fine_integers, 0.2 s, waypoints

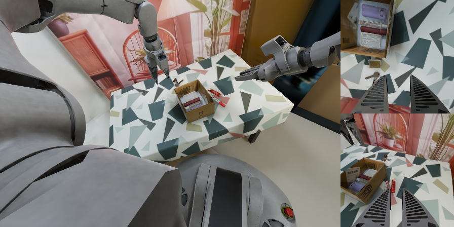R 605 2 173, 39 66 -64, 86 -51 0, 30. L 558 393 172, 12 13 -98, -73 68 0, 59. Base. Head 25 54. Camera 28 48 643, 51 36 -78, 32 -92 -21
60484,220,17348,-21900,-12470,-10193,2994,55760,39321,17239,-11838,27321,1085,5948,0,0,0,4359,9434

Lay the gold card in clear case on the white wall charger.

done
